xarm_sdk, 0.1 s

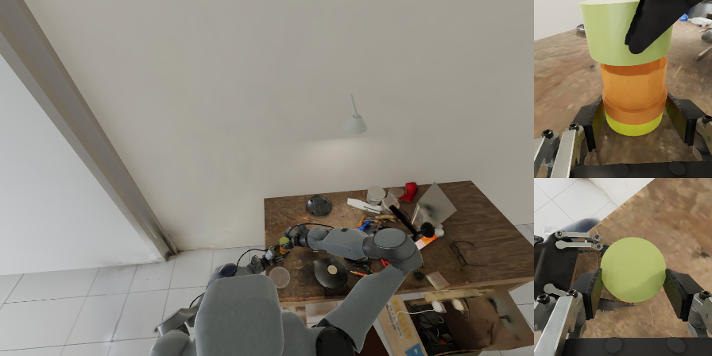R 536 -171 83, 41 40 -82, 70 -72 0, 56. L 537 -173 13, 56 -78 -28, -81 -59 0, 56. Camera -97 -57 1250, 70 -4 -72, -9 -100 -3
right.set_servo_cartesian([535.9, -171.5, 83.4, 179.8, -34.7, 44.3])
right.set_gripper_position(471)
left.set_servo_cartesian([537.1, -173.1, 13.1, 179.7, -73.6, -53.8])
left.set_gripper_position(475)

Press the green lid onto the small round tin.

right.set_servo_cartesian([532.2, -174.1, 80.5, 179.8, -34.7, 44.3])
right.set_gripper_position(341)
left.set_servo_cartesian([537.2, -172.9, 13.1, 179.9, -73.6, -53.9])
left.set_gripper_position(340)
